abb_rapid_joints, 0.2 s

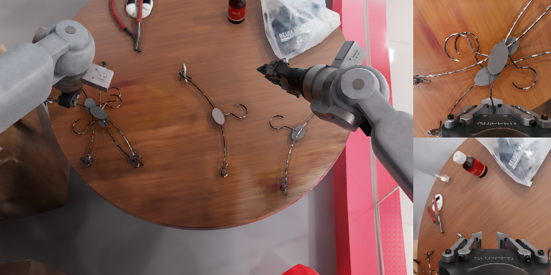R joints -14 56 -35 79 130 -24 35, 654 -57 148, 50 50 -71, -17 -74 -65, 24. L joints 6 -46 53 -64 22 22 69, 573 386 29, 11 23 -97, -99 13 -8, 3. Camera 100 -13 1036, 39 6 -92, 15 -99 0
T_ROB_R: MoveAbsJ [-14.1,55.7,-35.4,78.7,129.6,-23.6,35.0], vmax, fine, tool0;
T_ROB_R: g_MoveTo 24.4;
T_ROB_L: MoveAbsJ [5.9,-45.7,53.4,-64.1,21.7,21.8,69.3], vmax, fine, tool0;
T_ROB_L: g_MoveTo 2.7;

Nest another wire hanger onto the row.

T_ROB_R: g_MoveTo 25.1;
T_ROB_L: MoveAbsJ [4.2,-44.5,53.2,-66.2,21.7,22.0,71.5], vmax, fine, tool0;
T_ROB_L: g_MoveTo 0.0;
